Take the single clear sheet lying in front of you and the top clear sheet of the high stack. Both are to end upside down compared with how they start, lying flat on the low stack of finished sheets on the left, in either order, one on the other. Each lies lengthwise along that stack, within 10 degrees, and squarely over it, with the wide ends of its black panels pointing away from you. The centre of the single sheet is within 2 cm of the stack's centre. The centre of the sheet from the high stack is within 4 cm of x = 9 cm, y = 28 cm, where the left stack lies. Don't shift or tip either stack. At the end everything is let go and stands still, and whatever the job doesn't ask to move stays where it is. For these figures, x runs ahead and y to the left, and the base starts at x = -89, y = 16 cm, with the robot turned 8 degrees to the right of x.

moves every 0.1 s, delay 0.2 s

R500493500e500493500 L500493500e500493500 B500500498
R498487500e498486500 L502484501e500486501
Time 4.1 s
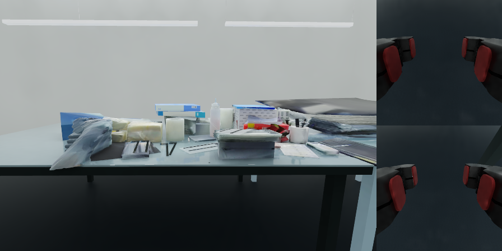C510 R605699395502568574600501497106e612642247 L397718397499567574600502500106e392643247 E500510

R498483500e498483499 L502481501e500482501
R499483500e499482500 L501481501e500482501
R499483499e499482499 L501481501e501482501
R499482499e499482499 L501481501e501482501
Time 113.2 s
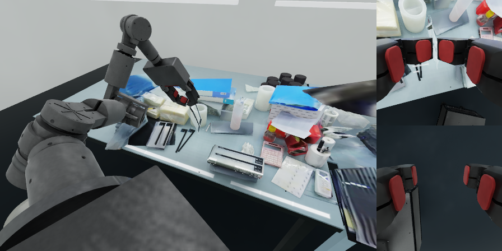C538 R623723201513599510564499423106e579630128 L501620451546584528576479439002e431583387 E550539

L473499517509516506498
L474499517510516506498
L476500517509516506498
L477500516508517506498
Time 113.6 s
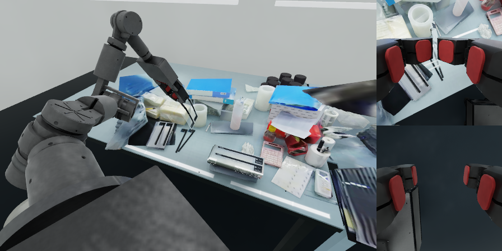C538 R623723201513599510564499423106e579630128 L491620458545585529563493422002e424579387 E550539

L478499516508516507498
L479499517509516508498
L480500517509515509498
L480500516508514510498
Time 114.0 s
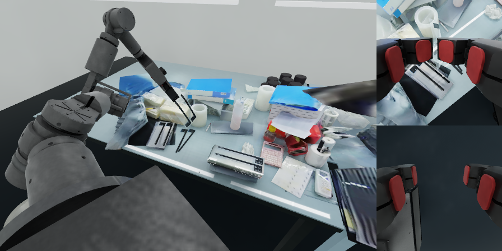C538 R623723201513599510564499423106e579630128 L481620465543585529542509410002e418574387 E550539

L481499516509514511498
L481499517509513511498
L481500517510512512498
L481499517511511513498
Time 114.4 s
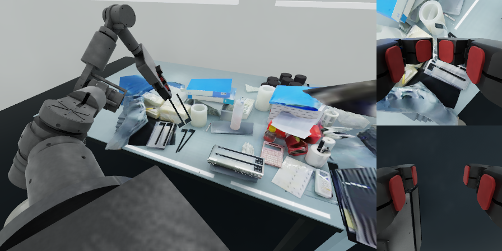C538 R623723201513599510564499423106e579630128 L473620471537588531519526405002e415568388 E550539

L481500516511510513498
L481501516512509513498
L482502517513507513498
L482502517514506513498
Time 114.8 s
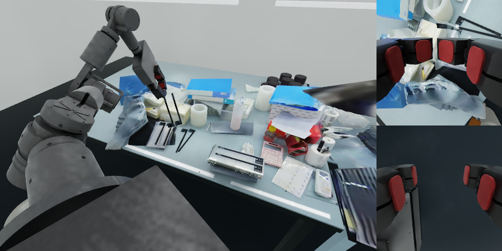C538 R623723201513599510564499423106e579630128 L465619478526588540498542409002e413567387 E550539

L486502512511505510498
L489502508507503506498
L495501504504501503498
L498501501
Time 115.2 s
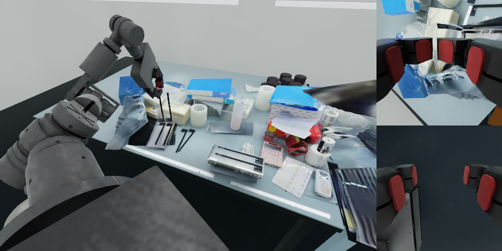C538 R623723201513599510564499423106e579630128 L458619485516582554483556419002e409573384 E550539

hold
hold
hold
hold
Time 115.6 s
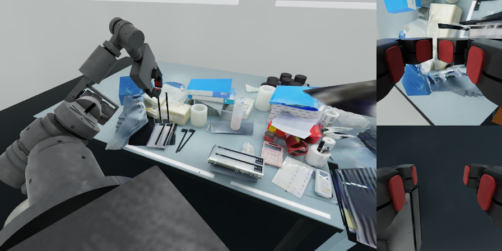C538 R623723201513599510564499423106e579630128 L458619485515582556482558420002e408575384 E550539

hold
hold
hold
hold
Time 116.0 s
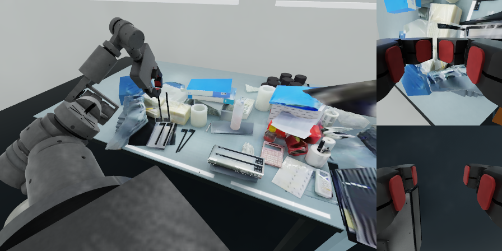C538 R623723201513599510564499423106e579630128 L458619485515582556482558420002e408575384 E550539

hold
hold
hold
hold
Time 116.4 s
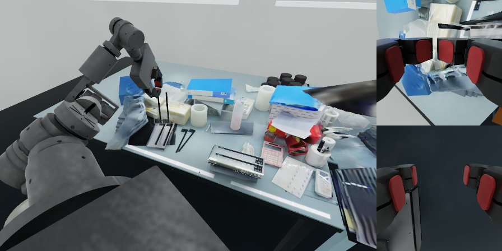C538 R623723201513599510564499423106e579630128 L458619485515582556482558420002e408575384 E550539

hold
hold
hold
hold
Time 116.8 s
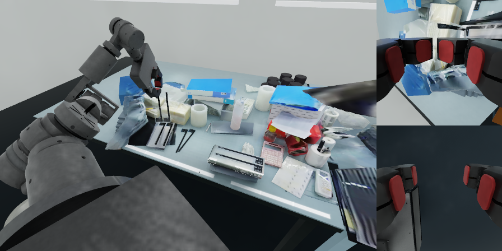C538 R623723201513599510564499423106e579630128 L458619485515582556482558420002e408575384 E550539

hold
hold
hold
hold
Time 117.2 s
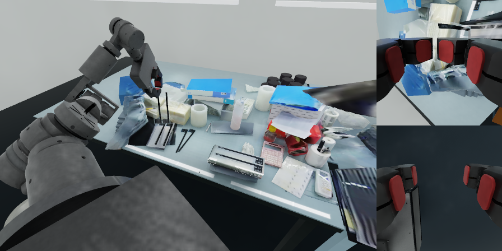C538 R623723201513599510564499423106e579630128 L458619485515582556482558420002e408575384 E550539

hold
hold
hold
hold
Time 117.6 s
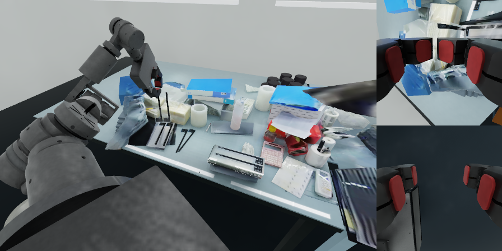C538 R623723201513599510564499423106e579630128 L458619485515582556482558420002e408575384 E550539

hold
hold
hold
hold
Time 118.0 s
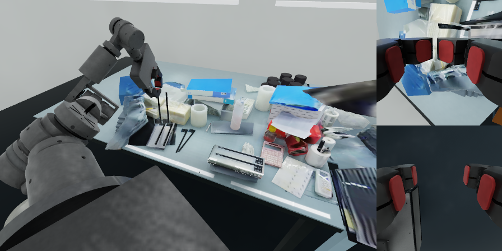C538 R623723201513599510564499423106e579630128 L458619485515582556482558420002e408575384 E550539

hold
hold
hold
hold
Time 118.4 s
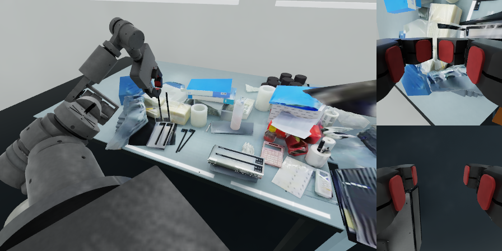C538 R623723201513599510564499423106e579630128 L458619485515582556482558420002e408574384 E550539

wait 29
L503501511
L506502523
L507507530
L508512532
L503518507497500500498
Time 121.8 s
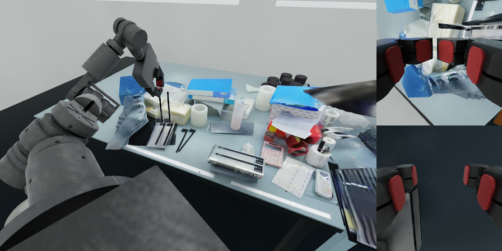C538 R623723201513599510564499423106e578630128 L459621491515582555482557420002e410572385 E550539

L499519482495500500498
L495522470494500501498
L493523468494500501498
L494525469494500501498
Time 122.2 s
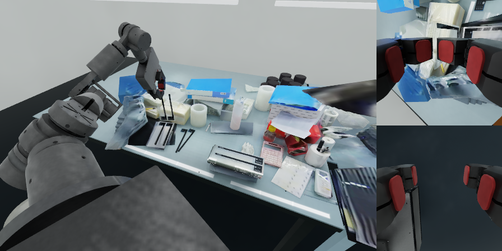C538 R623723201513599510564499423106e579630128 L460628491515584552482554418002e412572386 E550539

L494529471494500502498
L495531473494500502498
L495531473494500502498
L495531475495500501498
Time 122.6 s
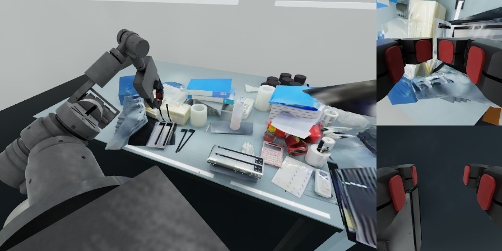C538 R623723201513599510564499423106e579630128 L457638479513589545481546414002e409578383 E550539

L495533475496500501498
L495535477
L495535479500500500498
L495536479502500499498
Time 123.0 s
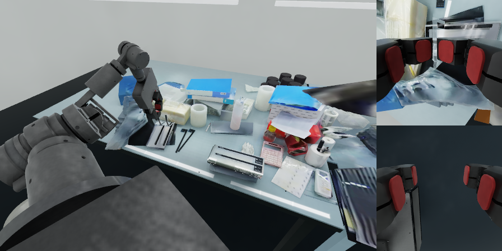C538 R623723201513599511564499423106e579630128 L456651469512591539480541411002e408587379 E550539

L495536479503500499498
L495534477505500499498
L494531474507499499498
L492522468504499500498
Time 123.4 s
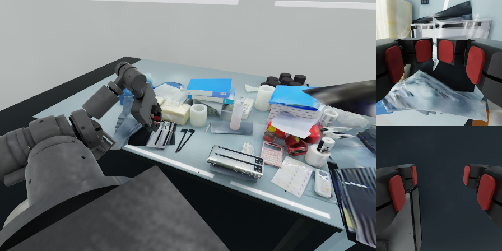C538 R623723201513599511564499423106e579630128 L454665460513590542480544412002e405603368 E550539

L492514463
L492512463495500501498
Re501503501 L494511463490500502498
Re501505501 L497512476487500503498e517497522
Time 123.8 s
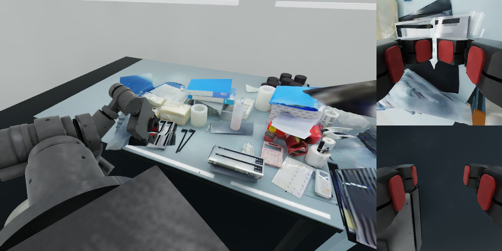C538 R623724201513599511564500423106e578630128 L451674446513588545481547414002e405617353 E550539

R500503500 L498515487485500503498e515487532
L501512495485500503498
L501510499485500503498
L501510502485500503498
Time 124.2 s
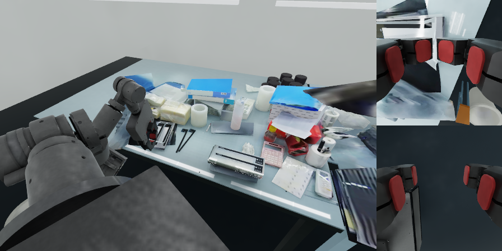C538 R623723201513599511564500423106e578630128 L450680437509597524479526406002e415614362 E550539

L501511502484500503498
L501508502488500502498
L501505502493500502499
L501503501497500501499
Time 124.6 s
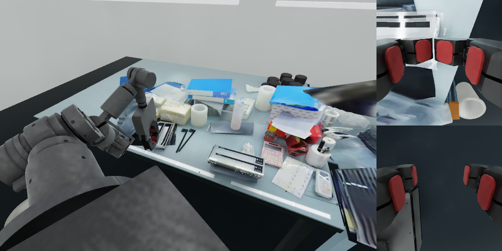C538 R623723201513599511564500423106e578630128 L450684437505600505478506403002e420604374 E550539

hold
hold
hold
hold
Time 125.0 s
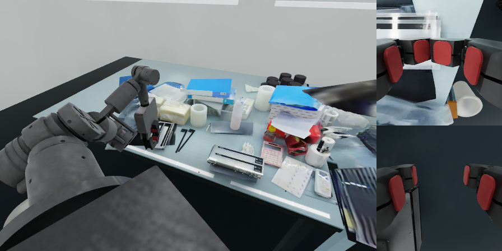C538 R623723201513599511564500423106e578630128 L450685437503600500478501402001e422599378 E550539

hold
hold
hold
hold
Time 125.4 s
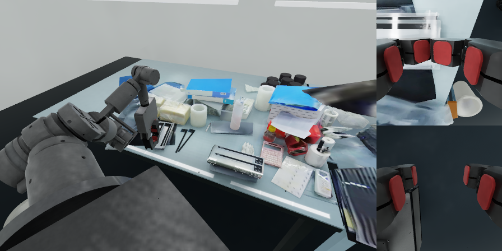C538 R623723201513599511564500423106e578630128 L450685437503600500478501402001e422599378 E550539

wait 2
L500496500
L500492500
L499482499502500500518
L499474497504500500518
L497466493506500500540
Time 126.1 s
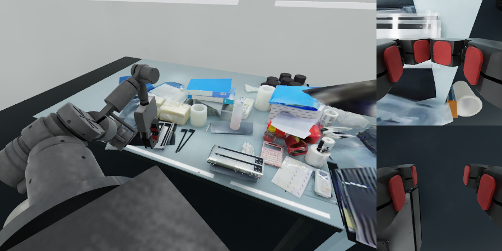C538 R623723201513599511564500423106e578630128 L450681437503600502478502402002e422599378 E550539

L496461490507500500527
L494460486506500500540
L493462483506500500535
L493469483505500500537
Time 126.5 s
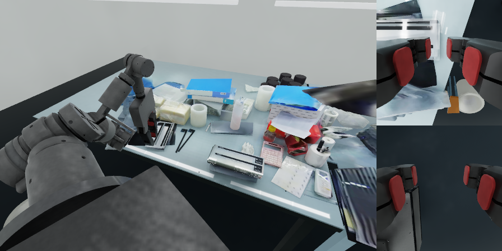C538 R623723201513599511564500423106e578630128 L449665434504599511478511403072e419600377 E550539

L494477485504500500523e486495499
L497488492502499500507e487495499
L499497497
hold
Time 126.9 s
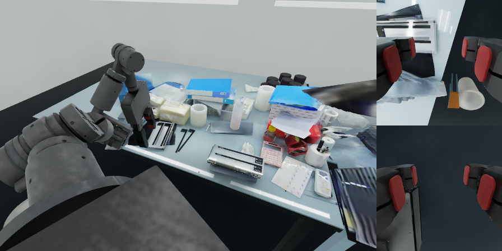C538 R623723201513599511564500423106e579630128 L447654429504598517479518404106e417599376 E550539

hold
hold
hold
hold
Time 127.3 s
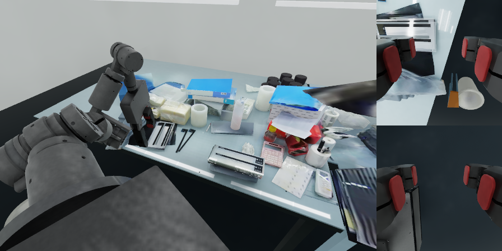C538 R623723201513599511564500423106e578630128 L447654428504598517479517404106e416599376 E550539

hold
hold
hold
hold
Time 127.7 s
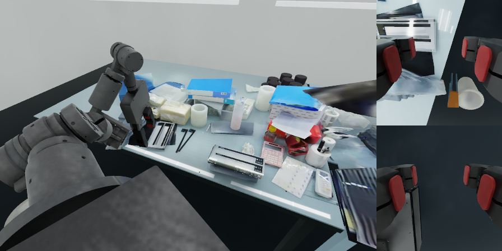C538 R623723201513599511564500423106e578630128 L447655428504598517479517404106e416599376 E550539

hold
hold
hold
hold
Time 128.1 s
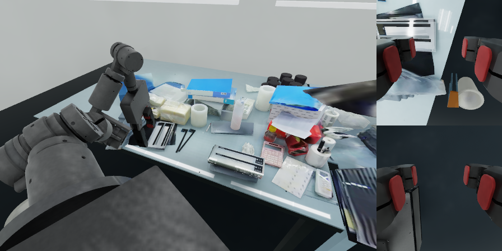C538 R623723201513599511564500423106e578630128 L447655428504598517479517404106e416599376 E550539

done
